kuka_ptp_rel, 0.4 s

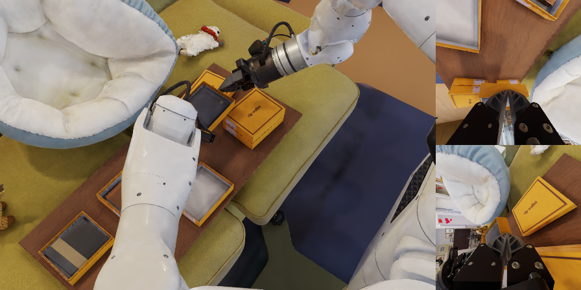R joints 15 -76 -113 -89 -154 12 68, 530 -236 128, 66 55 -52, -24 -50 -83, 0. L joints 15 -65 4 -81 128 -36 16, 534 -94 139, 35 -52 -78, 93 28 22, 0. Camera 114 362 974, 32 -45 -83, -81 -59 0

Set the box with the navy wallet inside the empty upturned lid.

R: PTP_REL {A1 1.44, A2 -3.52, A3 3.19, A4 -10.00, A5 2.31, A6 -9.57, A7 2.16}
L: PTP_REL {A1 -0.19, A2 11.08, A3 1.52, A4 -12.28, A5 2.41, A6 0.74, A7 -1.49}
